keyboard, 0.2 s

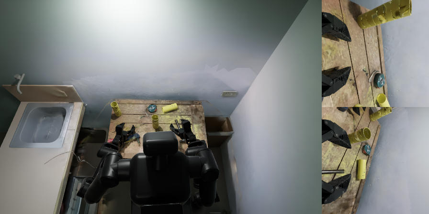R 110 1205 546, -34 51 79, 92 0 40, 71. L -260 1371 599, 22 47 85, 97 -1 -25, 69. Camera 1396, 0 87 49, 100 0 0

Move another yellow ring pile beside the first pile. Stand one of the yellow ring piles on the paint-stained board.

R> a45 f35 i2 q2 x1 L> a48 w18 q3
